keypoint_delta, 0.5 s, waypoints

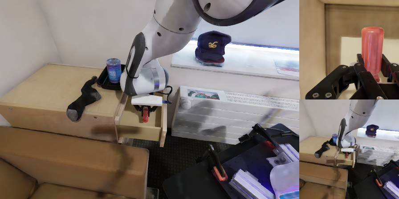R 5 590 539, 1 100 -6, -100 2 6, 33. Camera 480, 3 66 75, 100 -5 0

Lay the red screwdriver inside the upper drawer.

R498551516464502508529500506
